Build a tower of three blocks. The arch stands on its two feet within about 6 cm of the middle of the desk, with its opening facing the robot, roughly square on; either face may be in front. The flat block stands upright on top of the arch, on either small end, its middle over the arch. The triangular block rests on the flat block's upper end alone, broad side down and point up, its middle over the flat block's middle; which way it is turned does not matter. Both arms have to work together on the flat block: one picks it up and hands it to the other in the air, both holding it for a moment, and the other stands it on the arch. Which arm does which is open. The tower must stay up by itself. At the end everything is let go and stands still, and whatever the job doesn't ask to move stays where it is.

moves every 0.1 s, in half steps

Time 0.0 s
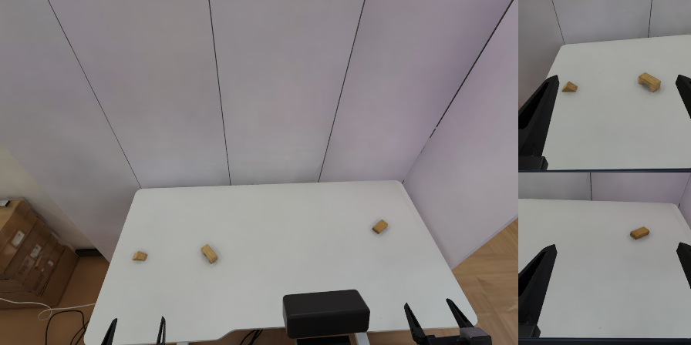C546 R600663302492506600600497508098 L436661293493501600599509507098

R497496510491498493500 L501484514494502505500
R492494519483496487500 L500472526487502513500
R490502529471494486500 L503488538477504514500
R493512536467494485500 L504506545473506514500
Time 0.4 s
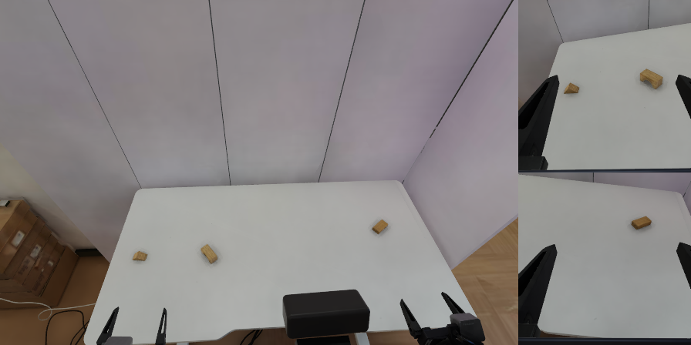C546 R598664305490517598599490512098 L437658297495508600599515504098

R493522540463492485500 L504522546467508513500
R491526539463490487500 L506526549465508511500
R492526546463488489500 L508526551467512509500
R494524550463486489500 L510528551469514512500
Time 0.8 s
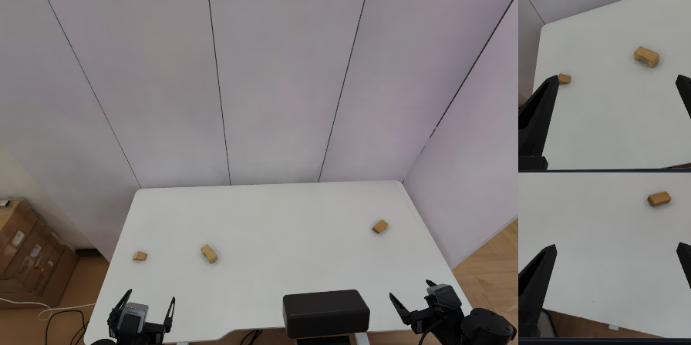C546 R596669314484545588596484525098 L439662307502530595597523491098

R511524563462494493500 L502532552469510510500
R502522570464484495500 L510534553471516508500
R506516551476492498500 L505524535480510504500
R510516551482494501496 L504524530484508503500
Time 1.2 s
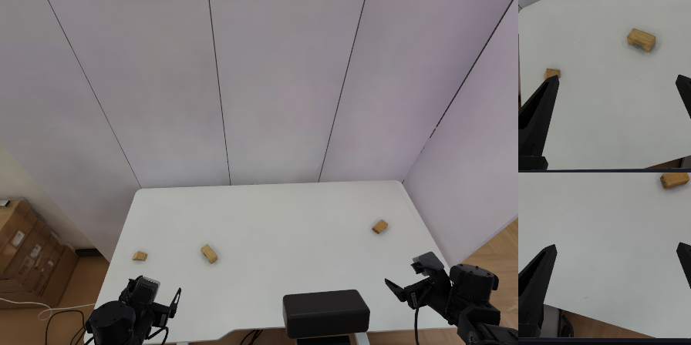C546 R596673324480562576593487535098 L440667315508545589594525479098

R509518559484488501500 L507522535486512505500
R514524573480488500500 L507530541480512504500
R510516547488494501500 L502520526486508501500
R512516547492494503500 L504520528488510501494
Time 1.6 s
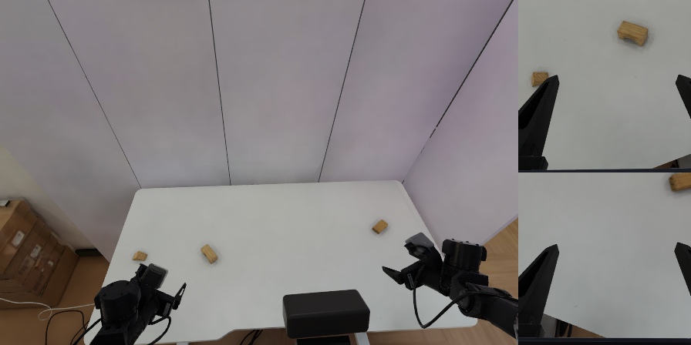C546 R598677335474569568590492542095 L442671321514553584592524469097

R515520557494490504500 L505526535488512503494
R522530572490492503500 L507534543484514501500
R516522545492494501500 L504526528488508501500
R518520546496494504495 L502528530490508499500
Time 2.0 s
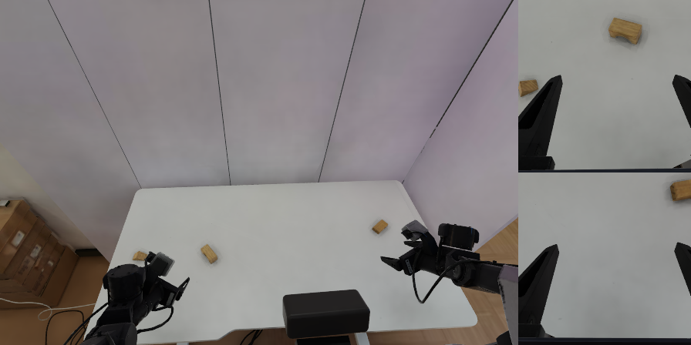C546 R601681344470572563588496547095 L443676327520559578590521461092

R522524556498492504495 L507532539490514499500
R529536567496494504500 L506544545484516499500
R519526544 L502530530488510499500
R519526542500496502500 L502532530492510497500
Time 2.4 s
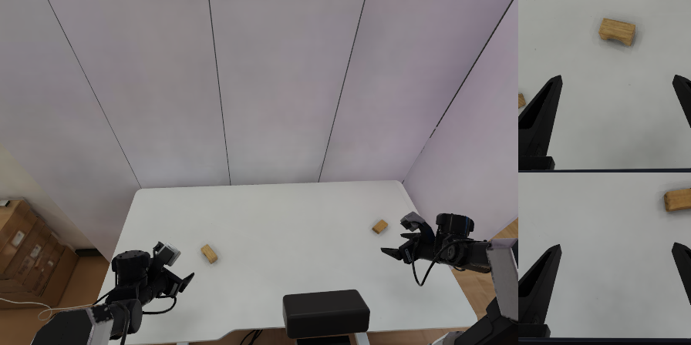C546 R605686354465572560586499552091 L445682334529564571585517451092

R524530550502492504500 L505538537492514497500
R531540561500492504500 L505552543488516497500
R523532540 L502536528490510497500
R521530538500496502495 L500536528492508497494
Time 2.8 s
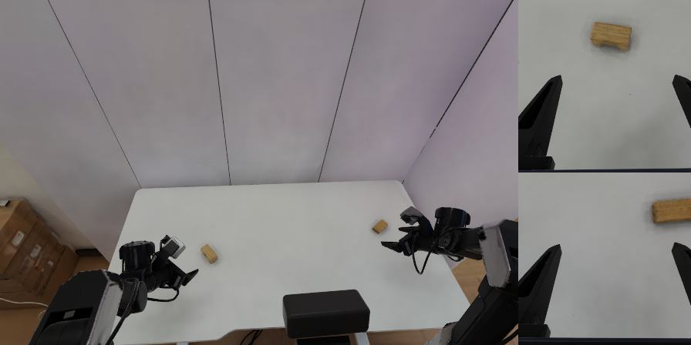C546 R610692363461571558583501556090 L447689340537567565581512442091

R527534544504494504495 L503540532494514496494
R536546555504496504500 L503556538493516493500
R525536534 L500540526494508496500
R523534534502496502500 L500540522494508496500
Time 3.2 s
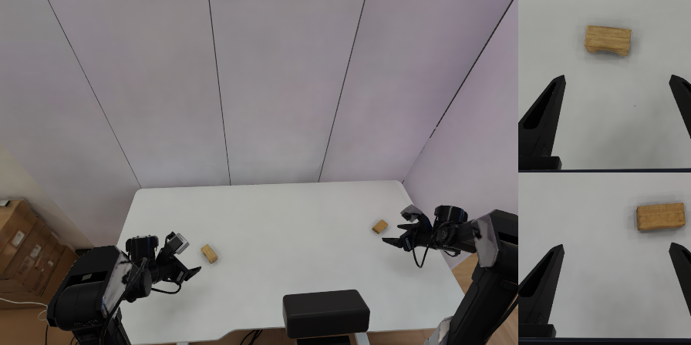C546 R615699371457569558581502558086 L449697346545567559575507435087

R527538540506494502500 L504542526496512494500
R533546543506496502500 L502552530496512494500
R524540530 L498544522496508496500
R520530526504498500500 L499534516498506496500
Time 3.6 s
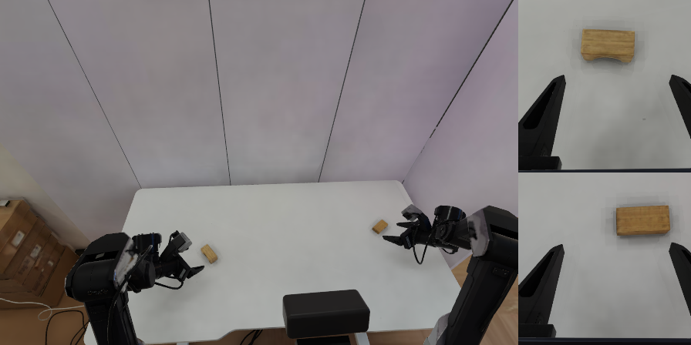C546 R619706377454567558580502560086 L450704350552566554571503429087

R516524521 L499526514498506496500
R516520519504498500500 L497524512498506496500
R513520515 L497522510
R509516513502498502500 L498518506
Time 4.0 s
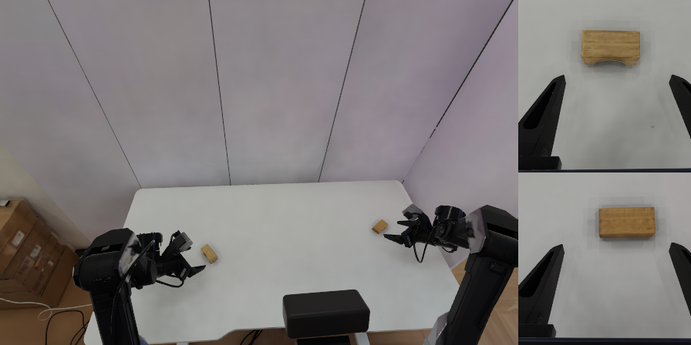C546 R622710380453565560579500561086 L450708352555565552569501427087

R507514511 L498516506500502498500
R507514509 L500514506500504498500
R507512509502498500500 L498514506
R507512509 L498512506500504498500
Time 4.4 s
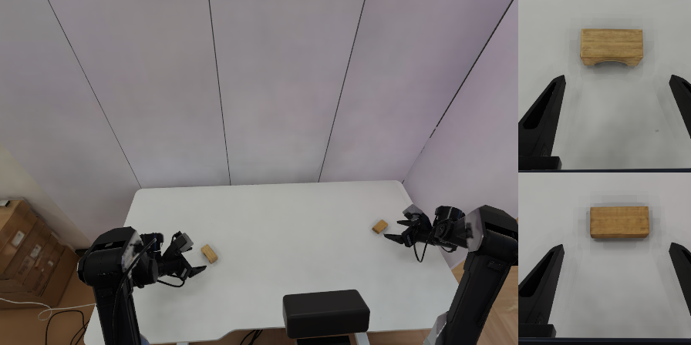C546 R624712382453564560578500562086 L451711353557564551567500426087

R505510506 L498508506
R502506504 L496506504
L496504502
L496502500
L496502500
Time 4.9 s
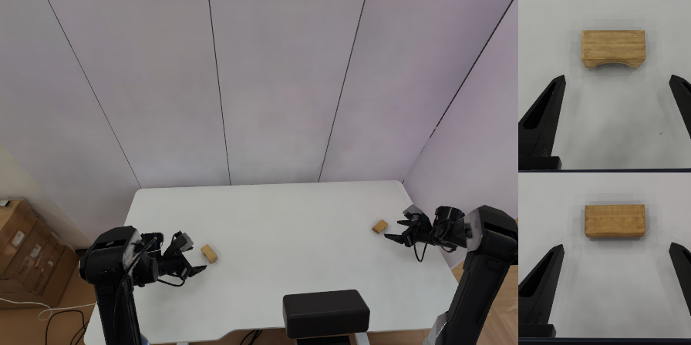C546 R624713383453564560579500562086 L450711354558564551566500425087

L496502500
hold
hold
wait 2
R491512511 L513512511
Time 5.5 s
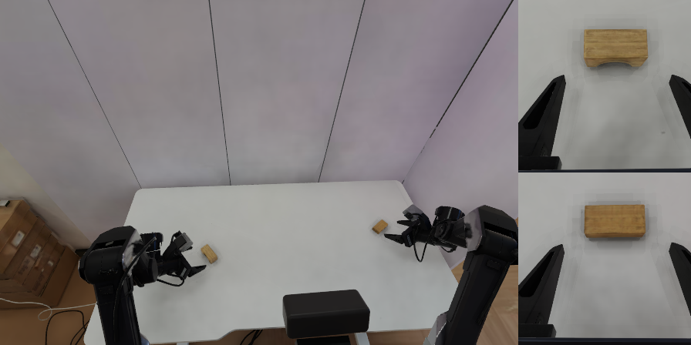C546 R625713383453564560579500562086 L450712354558564551566500425087

R482522523 L524522522
R484520519 L523520516
R483518517 L523518512
R489518517 L519516514
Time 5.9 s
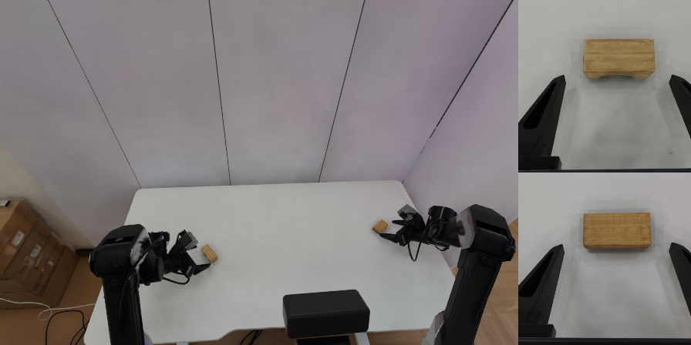C546 R622716386452564560578501562086 L453715357558564551566500425087

R488516519 L521518514
R487516515 L517518511
R491512513 L513514509
R493510511 L511512507
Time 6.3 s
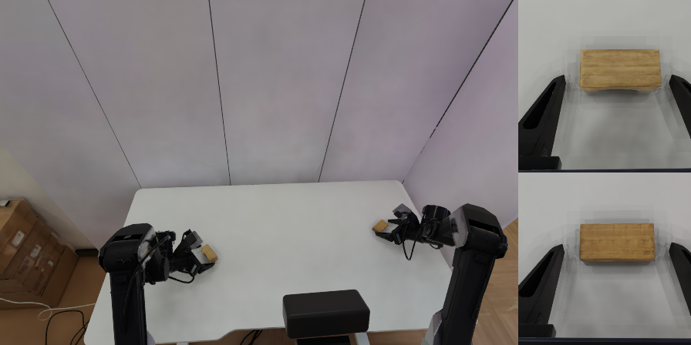C546 R620719388452564560578501562086 L456718359558564551566500425087

R493510511 L511510507
R493510511 L511510509
R493510511 L511510509
R495506508 L510508505
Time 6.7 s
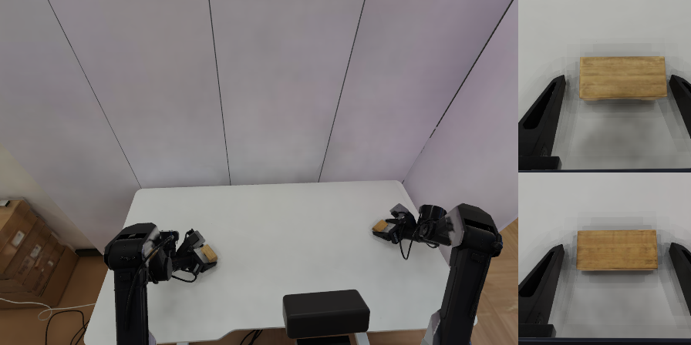C546 R619721390452564560578501562086 L457720361558564551566500425087

R498502504502502498460 L506504502498500502460
R500500502502502498460 L504500500498500502460
R500500500500500500460 L502498500500500500460
R500500500498500500460 L502498500500500500460
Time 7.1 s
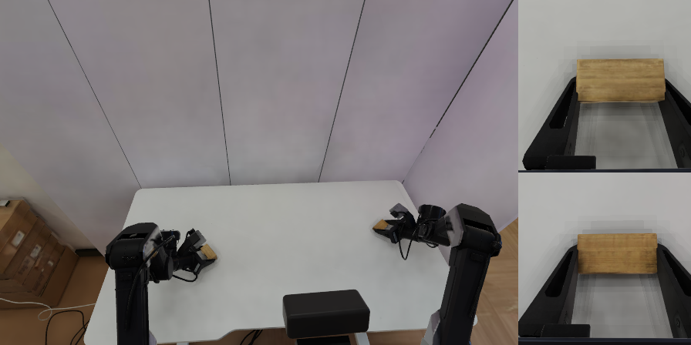C546 R619721391452563561579500562059 L458720361558564551566500425060

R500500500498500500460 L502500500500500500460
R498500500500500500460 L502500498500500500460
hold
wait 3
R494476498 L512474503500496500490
